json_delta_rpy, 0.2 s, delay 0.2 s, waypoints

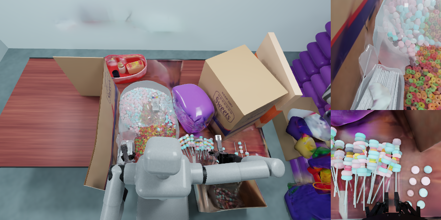R 240 -390 115, 44 -2 -90, 1 -100 3, 11. L 211 276 107, 67 22 -71, 30 -95 0, 70. Camera -140 4 1467, 48 -1 -87, 1 -100 2

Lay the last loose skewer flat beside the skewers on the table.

{"right": {"position": {"x": 23.9, "y": 71.5, "z": 5.3}, "rotation": {"roll": 1.5, "pitch": -1.5, "yaw": 1.1}, "grip": 0.17}, "left": {"position": {"x": 0.0, "y": -0.3, "z": 0.1}, "grip": 1.00}}
